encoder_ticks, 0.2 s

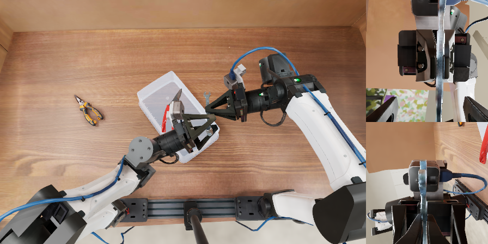R joints 9 87 69 -59 -76 20, 260 -46 272, -8 97 -24, -11 -25 -96, 5. L joints -42 78 19 70 26 -106, 220 -48 272, 36 -91 18, 12 24 96, 62. Camera 62 30 788, 31 -1 -95, -2 -100 0
2147,3040,2829,1381,1189,2271,5,1573,2931,2265,2842,2346,840,62

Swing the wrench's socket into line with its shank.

2146,3039,2827,1390,1196,2280,0,1564,2926,2268,2846,2357,845,62
